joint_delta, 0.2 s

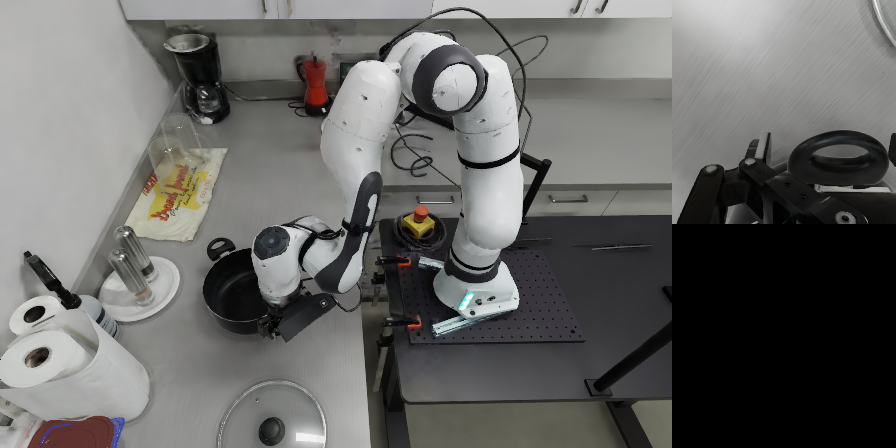R joints -20 21 32 -140 -32 153 90, 458 121 109, -1 -3 -100, 78 63 -3, 88. Camera 349 607 1000, -1 -68 -73, -100 2 0

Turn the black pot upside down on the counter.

R518564456533457537515500
